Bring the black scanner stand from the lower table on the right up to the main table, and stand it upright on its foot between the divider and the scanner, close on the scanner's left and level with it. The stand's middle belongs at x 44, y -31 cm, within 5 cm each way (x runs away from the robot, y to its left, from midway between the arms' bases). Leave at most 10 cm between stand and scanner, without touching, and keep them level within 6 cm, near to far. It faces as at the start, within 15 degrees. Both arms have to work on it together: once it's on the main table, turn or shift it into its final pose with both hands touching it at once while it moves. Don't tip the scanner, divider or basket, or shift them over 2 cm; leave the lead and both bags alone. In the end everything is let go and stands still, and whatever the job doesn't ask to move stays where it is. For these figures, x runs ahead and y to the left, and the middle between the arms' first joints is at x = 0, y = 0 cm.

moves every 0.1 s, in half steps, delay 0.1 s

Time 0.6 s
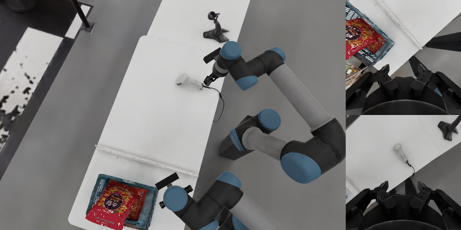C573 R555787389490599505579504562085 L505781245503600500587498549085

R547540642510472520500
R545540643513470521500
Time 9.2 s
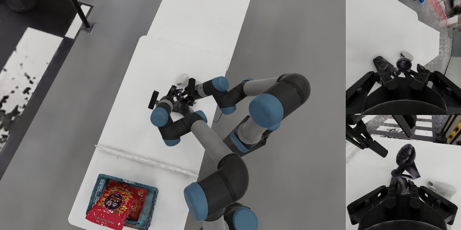C573 R512834377436576504509503600031 L500815377519572567533431565078

R500504500 L506524521
L505512511500500500460
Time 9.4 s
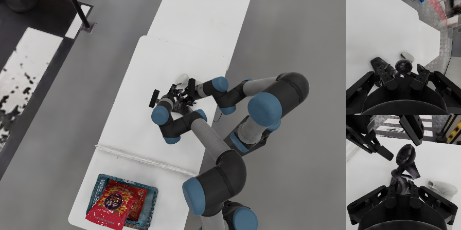C573 R512834377436576504509503600031 L501817379519572567533431565078

L502506506500500500460
L501500502500500500460
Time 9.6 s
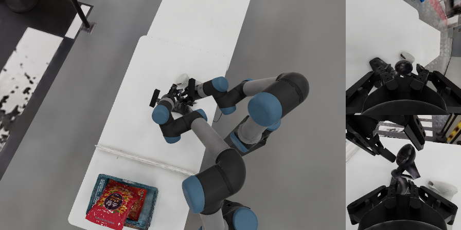C573 R512834377436576504509503600031 L501819380519572567533431565061

L500500500500500500460
L500502500500500500460
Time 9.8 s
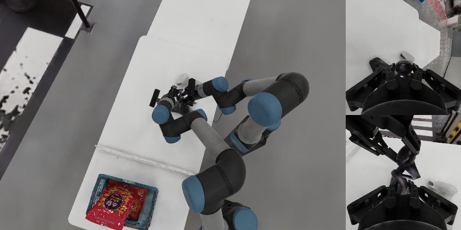C573 R512834377436577504509503600031 L501818380519572567533431565051

L500502500500500500460
R503500503 L503502503500500500460
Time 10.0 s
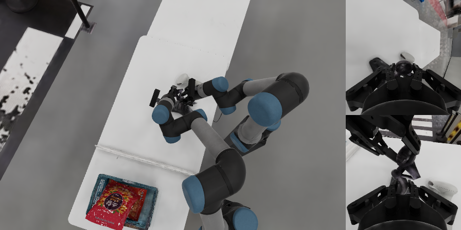C573 R512834377436577504509503600031 L501818380519572567533431565051

R504502507 L505502509
R508502514 L508502514
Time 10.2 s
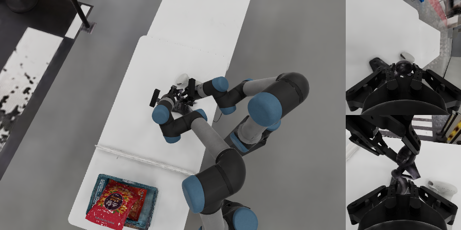C573 R513834377436577504509503600031 L501819380519572567533431565051

R510500518 L510502518
R508500514 L508500514
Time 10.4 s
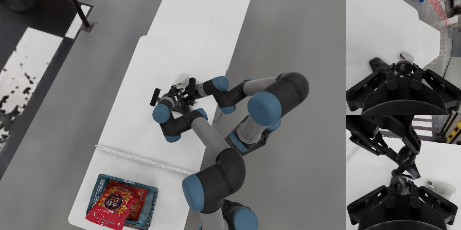C573 R513834378436576504509502600031 L502819381519572567533431565051

R508500512 L508502512
R506500513 L508502512
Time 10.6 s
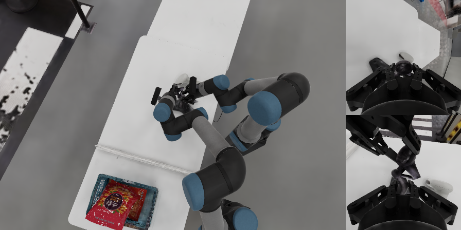C573 R514834380436576504509503600031 L502819383519572567533431565051

R509500516 L509502516
R506500513 L508500512
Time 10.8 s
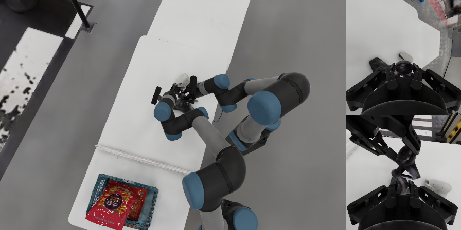C573 R515834381436576504509503600031 L503819384519572567533431565051

R507500510 L507502510
R505500511 L507502510
